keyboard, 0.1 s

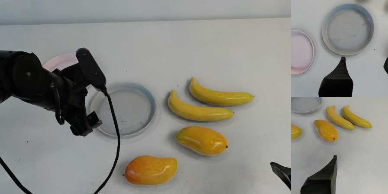R 265 420 196, -27 67 70, 88 -12 46, 100. L -139 422 309, 23 89 39, 50 23 -83, 70. Camera 564, -3 78 62, 100 4 0

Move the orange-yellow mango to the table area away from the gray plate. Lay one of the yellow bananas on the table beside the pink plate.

R> a10 w2 k1 q3 l1 x5 L> d12 f2 w8 e3 x9
